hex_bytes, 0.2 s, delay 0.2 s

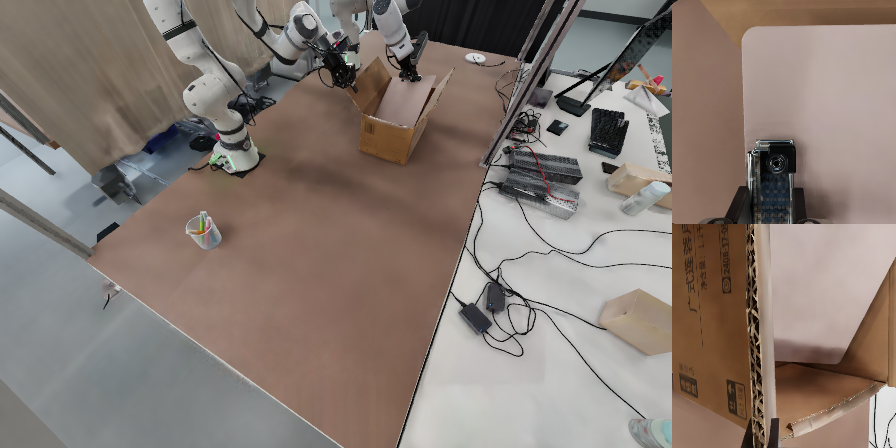R 72 589 1105, 63 69 -34, 61 -72 -33, 7. L 344 600 1236, 53 82 22, -42 48 -77, 25. Camera 849, -1 82 58, 100 1 0

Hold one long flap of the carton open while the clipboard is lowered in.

800800800800800800FFF7B786F8F077B7427E5FF9
